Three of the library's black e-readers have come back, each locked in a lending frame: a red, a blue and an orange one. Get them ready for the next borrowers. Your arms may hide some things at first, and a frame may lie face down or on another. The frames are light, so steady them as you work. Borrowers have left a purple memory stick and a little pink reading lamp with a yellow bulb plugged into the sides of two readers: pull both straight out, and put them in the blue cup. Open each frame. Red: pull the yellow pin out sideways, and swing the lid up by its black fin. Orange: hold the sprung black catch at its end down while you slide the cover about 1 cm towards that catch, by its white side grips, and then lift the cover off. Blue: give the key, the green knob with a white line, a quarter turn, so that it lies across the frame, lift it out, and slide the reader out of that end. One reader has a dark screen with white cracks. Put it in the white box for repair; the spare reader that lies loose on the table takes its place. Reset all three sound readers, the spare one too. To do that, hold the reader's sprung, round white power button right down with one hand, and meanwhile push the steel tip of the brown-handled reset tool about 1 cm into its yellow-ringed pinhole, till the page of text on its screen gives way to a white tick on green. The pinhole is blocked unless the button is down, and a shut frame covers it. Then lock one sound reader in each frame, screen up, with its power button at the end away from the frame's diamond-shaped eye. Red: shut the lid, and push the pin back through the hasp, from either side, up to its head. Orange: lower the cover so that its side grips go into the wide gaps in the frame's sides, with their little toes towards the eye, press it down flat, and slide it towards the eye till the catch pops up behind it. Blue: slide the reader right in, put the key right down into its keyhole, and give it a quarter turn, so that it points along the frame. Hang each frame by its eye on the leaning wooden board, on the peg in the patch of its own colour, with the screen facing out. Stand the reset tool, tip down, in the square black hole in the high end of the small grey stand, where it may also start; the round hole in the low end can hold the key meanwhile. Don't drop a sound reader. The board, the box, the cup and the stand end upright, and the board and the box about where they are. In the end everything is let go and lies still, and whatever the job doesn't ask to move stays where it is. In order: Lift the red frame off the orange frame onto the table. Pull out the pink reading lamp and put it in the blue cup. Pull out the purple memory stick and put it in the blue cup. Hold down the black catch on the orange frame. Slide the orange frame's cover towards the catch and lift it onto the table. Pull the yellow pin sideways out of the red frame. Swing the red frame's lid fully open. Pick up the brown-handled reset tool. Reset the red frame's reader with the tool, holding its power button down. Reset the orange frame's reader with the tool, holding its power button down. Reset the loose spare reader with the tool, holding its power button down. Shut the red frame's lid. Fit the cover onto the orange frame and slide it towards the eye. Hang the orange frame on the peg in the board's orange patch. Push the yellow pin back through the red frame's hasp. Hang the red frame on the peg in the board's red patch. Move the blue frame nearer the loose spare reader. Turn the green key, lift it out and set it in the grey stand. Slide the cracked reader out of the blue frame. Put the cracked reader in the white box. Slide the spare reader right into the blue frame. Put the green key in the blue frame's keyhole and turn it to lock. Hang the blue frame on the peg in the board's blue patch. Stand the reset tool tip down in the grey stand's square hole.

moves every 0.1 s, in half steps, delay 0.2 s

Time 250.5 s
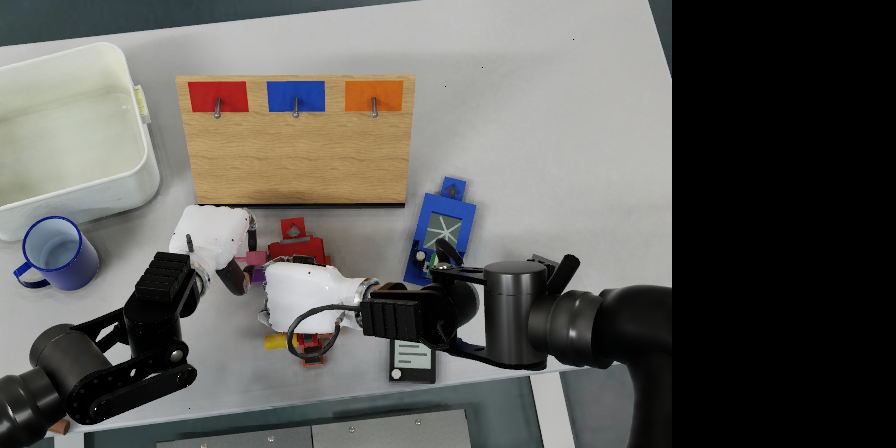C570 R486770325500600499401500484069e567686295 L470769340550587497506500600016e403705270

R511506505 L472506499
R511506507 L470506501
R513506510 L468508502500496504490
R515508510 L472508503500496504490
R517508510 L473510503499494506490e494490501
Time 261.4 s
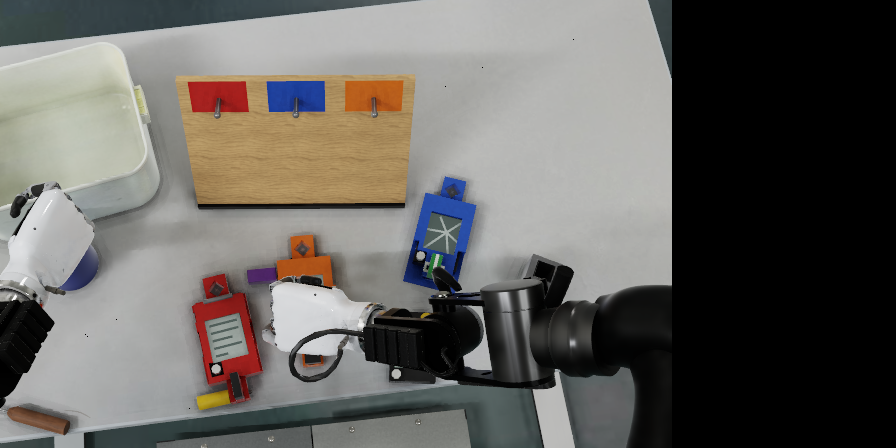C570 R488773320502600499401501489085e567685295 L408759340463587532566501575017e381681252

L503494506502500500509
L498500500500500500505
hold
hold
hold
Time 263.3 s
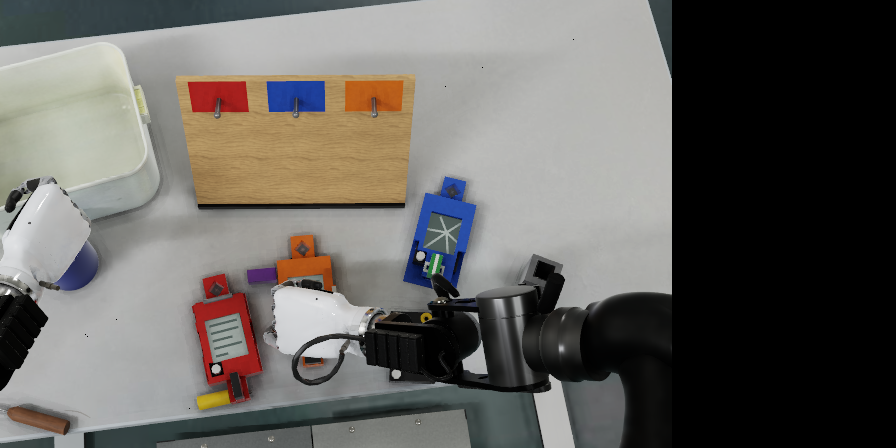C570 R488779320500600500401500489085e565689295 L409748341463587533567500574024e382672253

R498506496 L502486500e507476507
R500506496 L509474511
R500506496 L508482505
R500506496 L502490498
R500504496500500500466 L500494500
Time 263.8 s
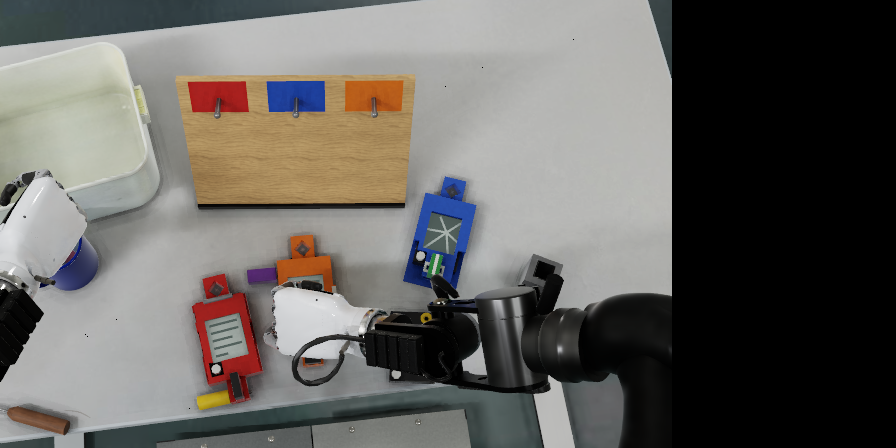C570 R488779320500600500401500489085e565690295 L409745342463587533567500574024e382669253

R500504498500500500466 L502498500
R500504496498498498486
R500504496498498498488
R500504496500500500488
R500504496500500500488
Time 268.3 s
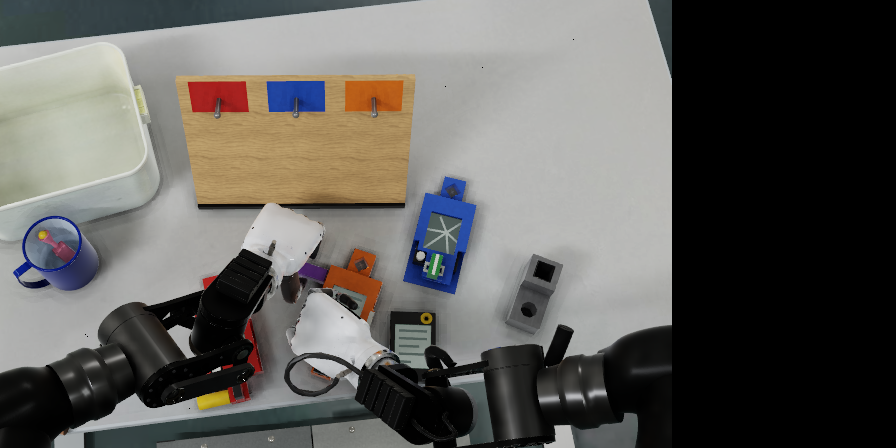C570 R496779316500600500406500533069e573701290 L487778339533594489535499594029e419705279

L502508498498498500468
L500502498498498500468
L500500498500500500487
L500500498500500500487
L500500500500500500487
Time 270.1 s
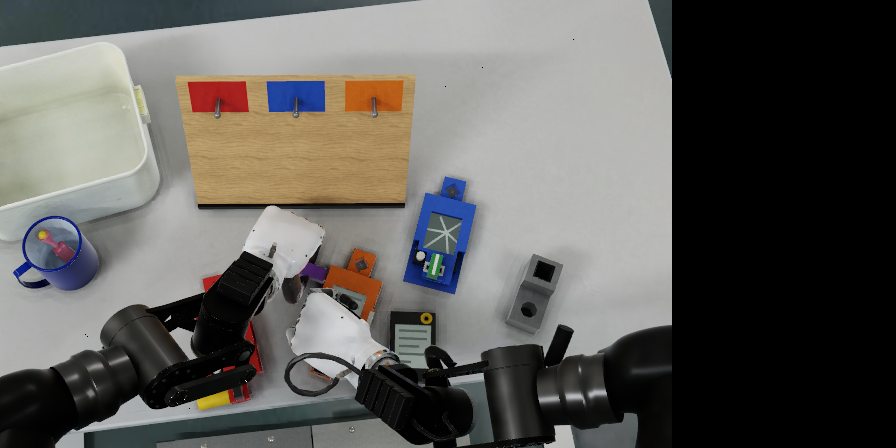C570 R496779316500600500406500533069e573701290 L487780339533594489534499594017e419706279

L487498505
L488498503
L490498503
L490500503
L489500505
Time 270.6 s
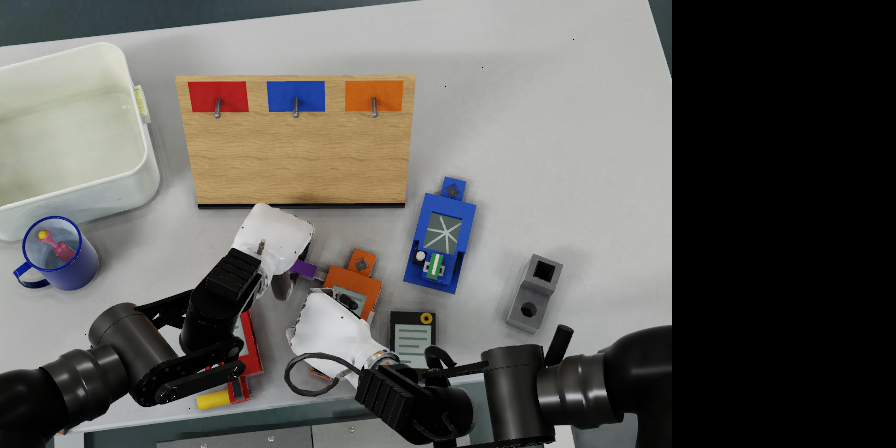C570 R496779316500600500406500533069e573701290 L483780340533594489534500594017e417705278

L487498505
L487498505
L494498503
hold
hold
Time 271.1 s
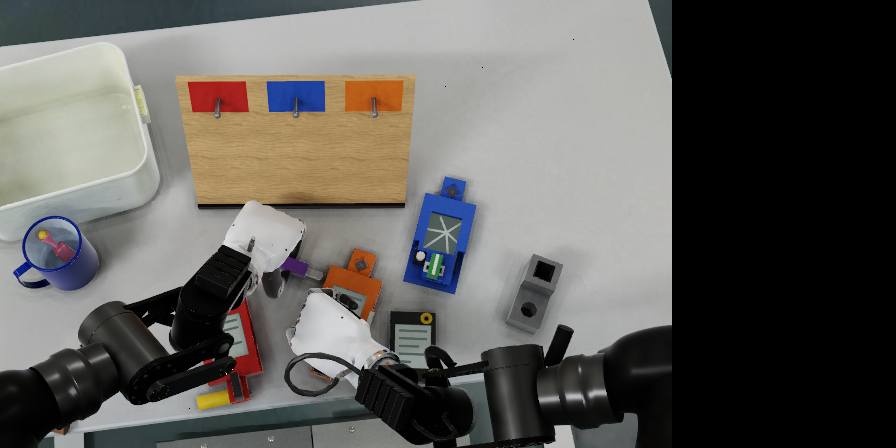C570 R496779316500600500406500533069e573701290 L481780341533594489534500594017e415704278

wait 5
R502500500500500500525 L465474504503504512490
R502500500500500500525 L431446506505506523490
R502500502500500500514 L406436514508506535490
R499496506e512520487 L396442508509508543490
R500484504e517516488 L398442509511508544490
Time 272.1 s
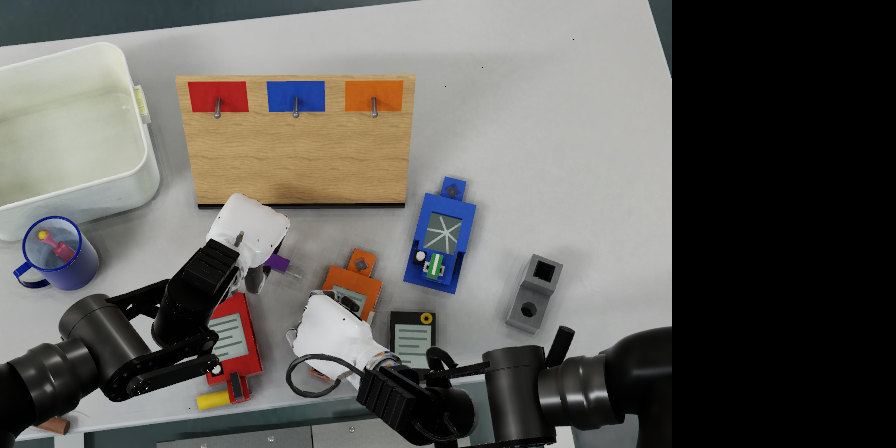C570 R496780315501600499406501533084e573701290 L472774341521597489537502593017e411698278

R502474498 L398442509513508544490
R500462502 L401444507511508546490
R499460506498500502500 L401444505511508544490
R504474521479500508500 L403442507511510544490e470462483
R506486533462498516500e529480495 L401444505511508544490e470468479
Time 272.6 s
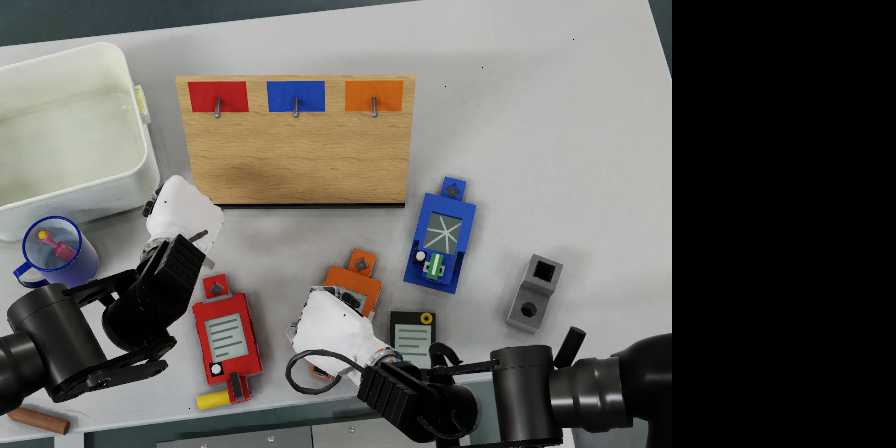C570 R497775315500600498406501533085e576702289 L446761341480598498543511590017e403684277

R514490550456502517500e523486495 L401450501509508543490
R519496548452502519500 L399448501509508543490
R517496548450500518500 L403446503509508543490
R517496548450502518500 L405450503509508543490
R507496531475502511500 L437500503507504527490
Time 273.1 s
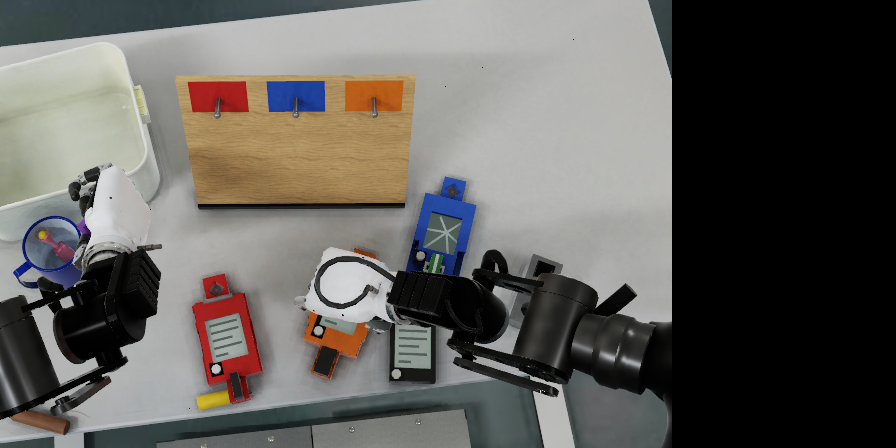C570 R499774322485587454405501532085e579697289 L417747342439579511545523587017e397675272

R501500512 L466548502505502513490
R496498498 L486570496499502506490
L499564494e504556504
L502538498500500500516e500540500
L495524489496498500516
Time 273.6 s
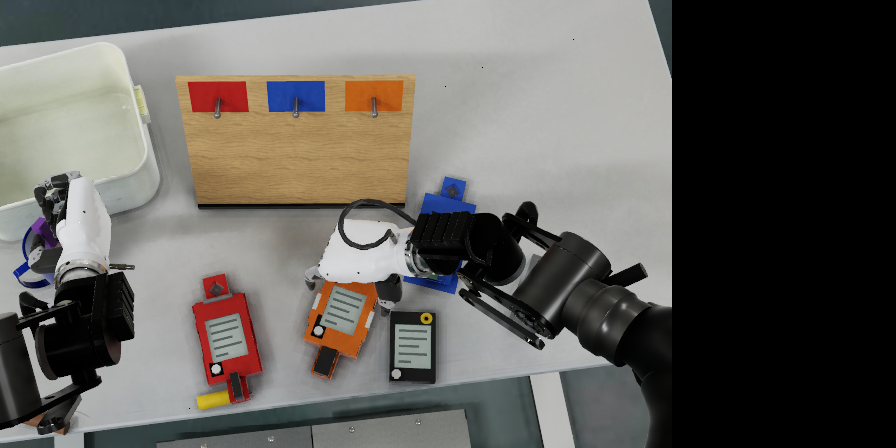C570 R500773326480581444406500533085e575698290 L408753343429569516544525586017e395676271

L498506498498498500513
L500502500500498500505
hold
hold
hold
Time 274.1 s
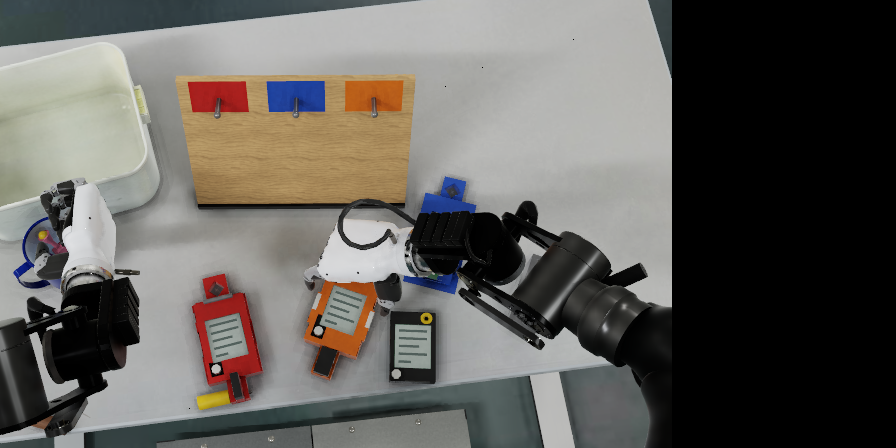C570 R500773326480581444405500533085e575698290 L408756342429569516544525586024e395681271

hold
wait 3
R498500500 L500480500
R498498500 L500460500
L506432499500504498500
L511418495498506496500
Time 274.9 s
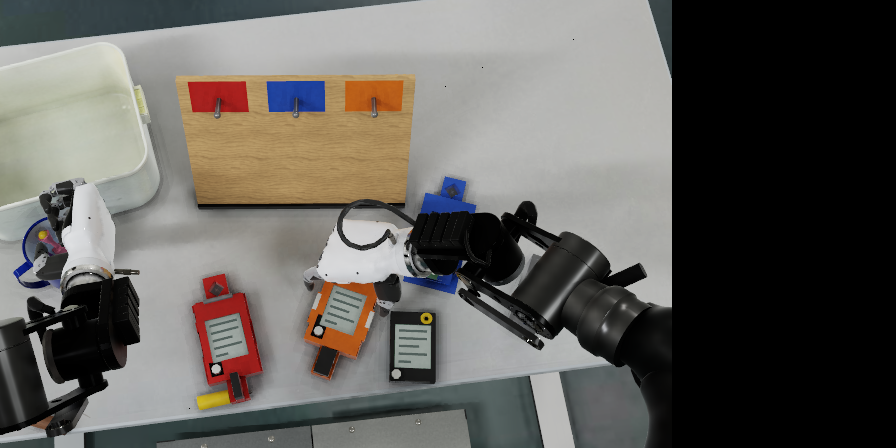C570 R500773326481581444405500532085e575698290 L408753342429569515543526586024e395678270

L546452483493518487500
L578494471488532479500
L595522458483540476500
L593526458483538474500
L595528458483538474500
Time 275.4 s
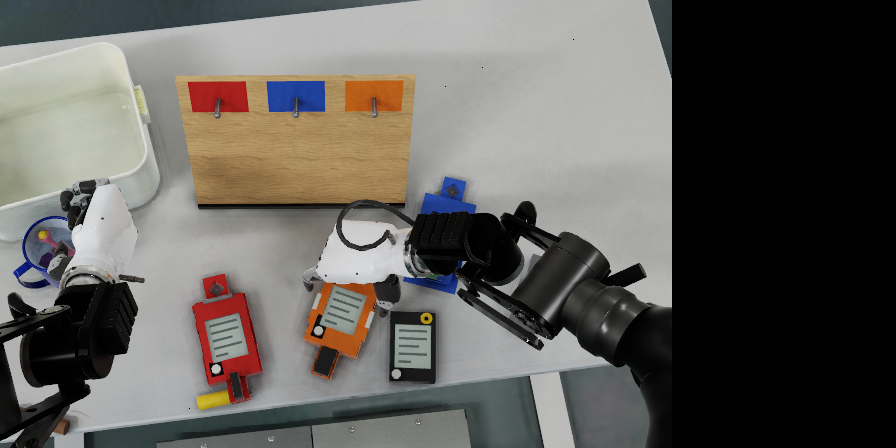C570 R500773326481581444405500532085e575698290 L421746337441578520561526575024e392670267

L595530458483540474500
L597532457483540474496
L594534454481538476500
L595536456481540476500e520506522
L597536457481540474500e527512529
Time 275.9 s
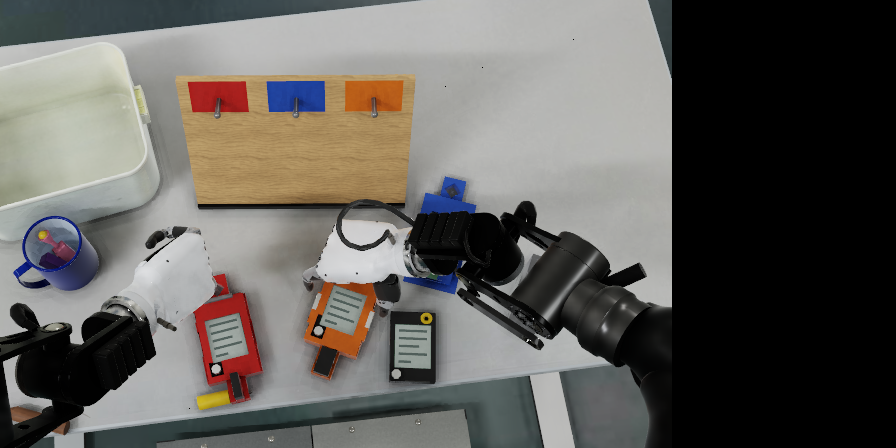C570 R500773326481581444405500532085e575698290 L447754325471593523588517544024e391670266

L603528461483540474500
L601534457483540474500
L600538455481540474500
L600540453481540476500
L602538453481540474500
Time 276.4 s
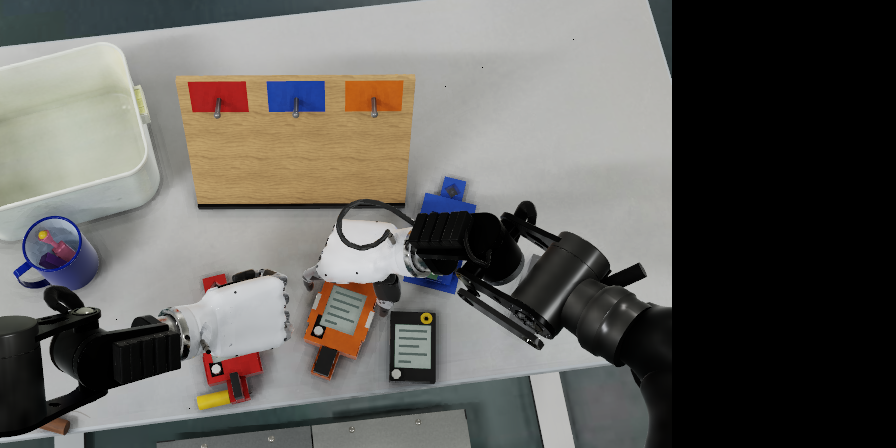C570 R500773326481581444405500533085e575698290 L475763313504599510600496504024e399678274

L604538451481542474500e572568536
L562526471487524487500e548542521
L524512487496508498500
hold
hold
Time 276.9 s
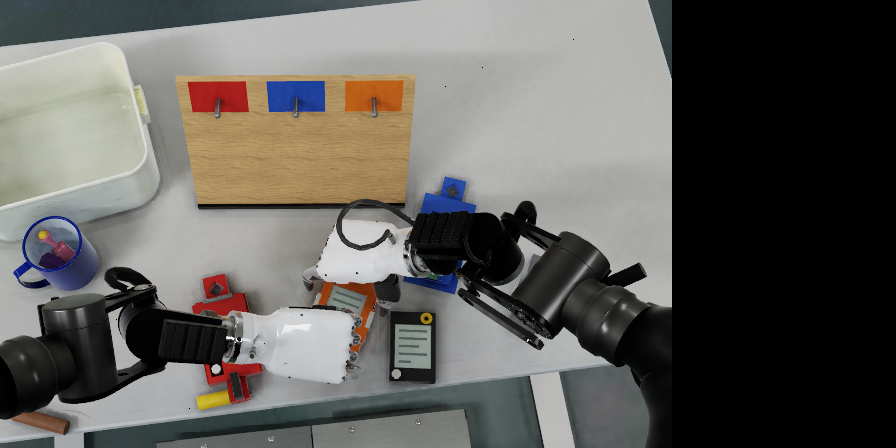C570 R500773326481581444405500533085e575698290 L493769305520598495596479481024e410689280

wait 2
R496516496 L500510500
R495528491 L500520500
R495532487 L502522498
R497526488 L502518496
R499518492 L502516496
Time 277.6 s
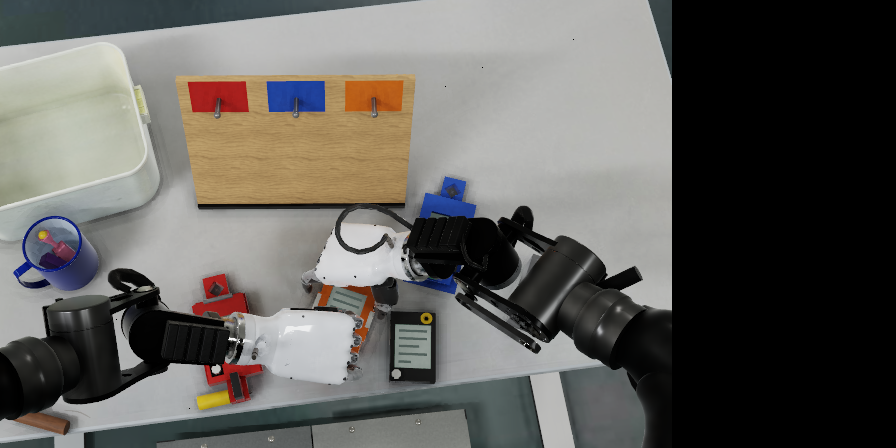C570 R499775326480581445406499533085e575700290 L494772305520598495596479480024e411691281

R499514494 L502514498
R498510496 L502514498
R500510496 L500512498
R500508496 L500512498
R499510494 L500514498e499518494
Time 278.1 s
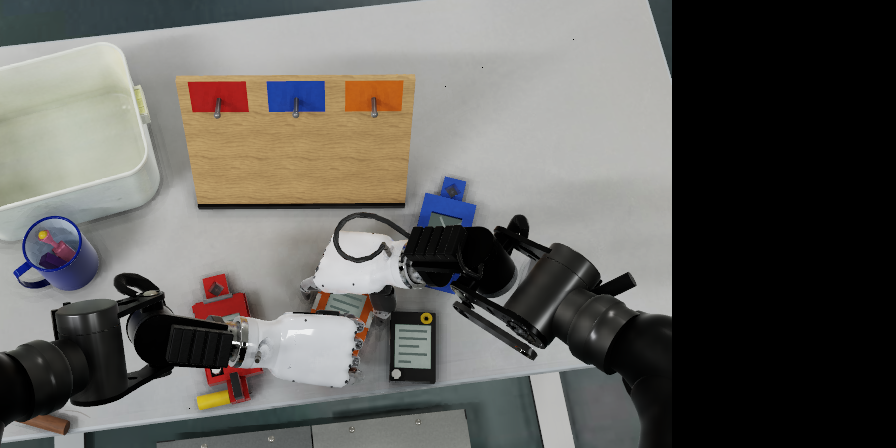C570 R499778325480581444406499533085e574701289 L494775305520598495596479480024e413694280

R498508496 L500510498e498516496
R498506496498498500473 L498508496
R500504498498498500473 L496508496
R500504498500500500488 L496506496
R500504498500500500488 L496506496
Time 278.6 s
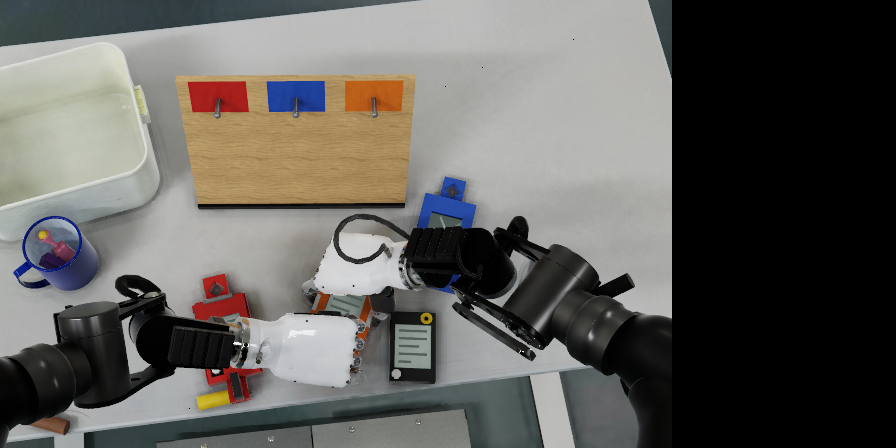C570 R499779324480580444405500533075e573702289 L495776306521598496596478480024e413696280

R500504496500500500488 L496506496
R500502496 L496506496
R500502498 L496506496
L496506496
L496506496
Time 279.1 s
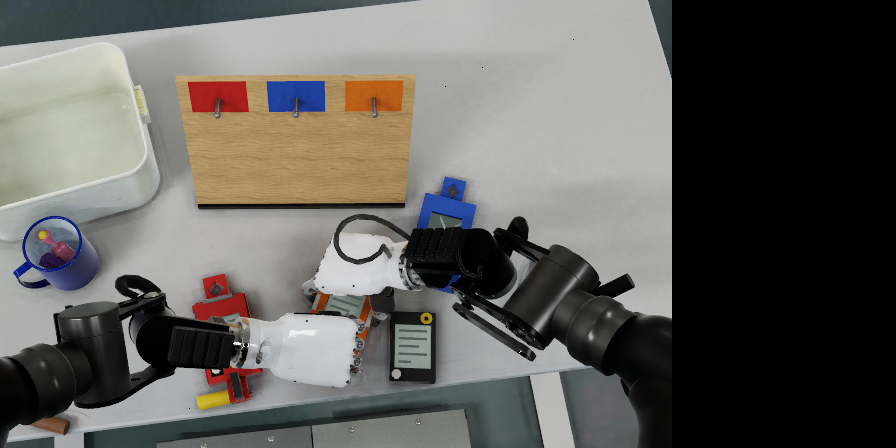C570 R499779324480581444406499533075e574702289 L495776306521598496596478480024e413696280

L496506496
L496506496
L496506496
L496506496
R497502492 L496506496
R496500485 L496506496
R494500481 L496506496
R494500481 L496506496
R497488490 L496506496
R499476494 L496506496
